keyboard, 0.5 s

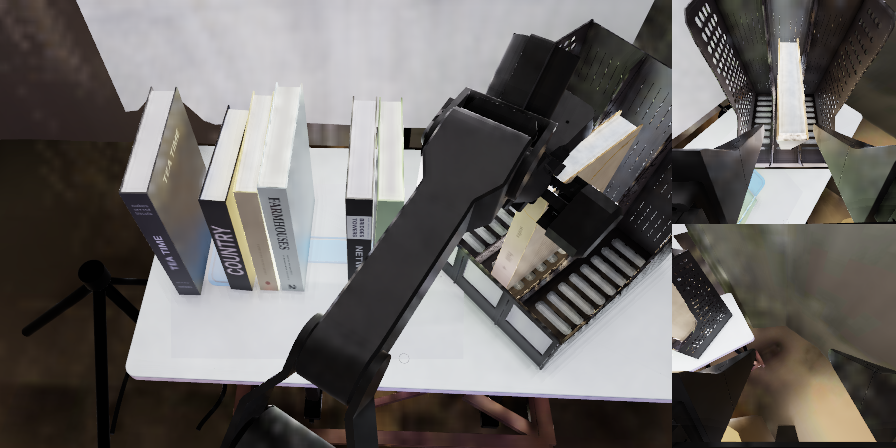R 502 448 -33, 43 65 63, 82 1 -57, 86. L 210 503 378, 54 73 42, 62 -1 -79, 56. Camera 736, -3 84 55, 100 3 0

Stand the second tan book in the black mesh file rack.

L> a17 r23 s12
